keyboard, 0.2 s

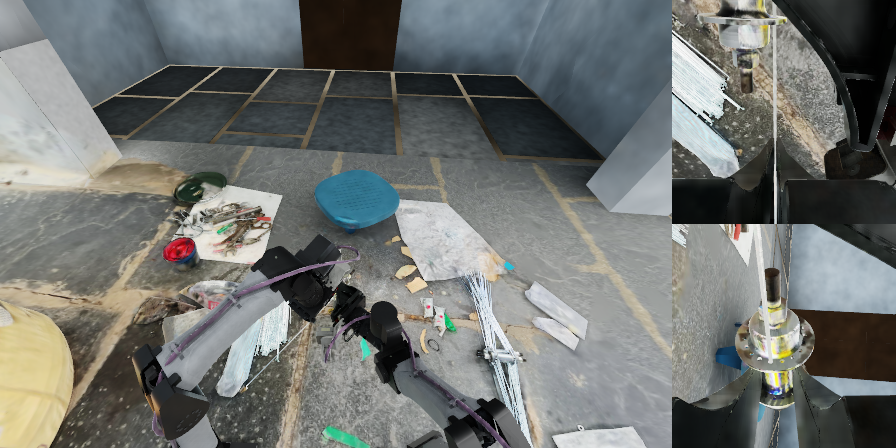R 3 655 399, -73 11 67, -7 -99 9, 23. L -62 638 310, 21 95 24, 76 -1 -65, 1. Camera 876, 0 71 70, 100 0 0

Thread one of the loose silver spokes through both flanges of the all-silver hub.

R> x23 L> d1 f1 w3 x1
